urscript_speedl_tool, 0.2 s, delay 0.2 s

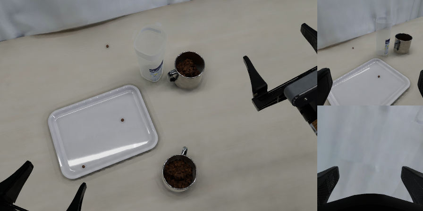R 204 438 270, -38 9 92, -86 32 -39, 100. L -184 538 61, 33 27 90, 94 2 -35, 100. Camera 773, 0 94 35, 100 0 0

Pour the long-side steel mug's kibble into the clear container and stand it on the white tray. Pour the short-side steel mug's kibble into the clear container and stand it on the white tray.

speedl(in_tool([0.194, 0.053, 0.181, -0.84, 0.20, 0.09]), a=5) # right
rq_move(0) # right
speedl(in_tool([-0.076, 0.161, 0.127, -0.44, -0.19, 0.11]), a=5) # left
rq_move(0) # left
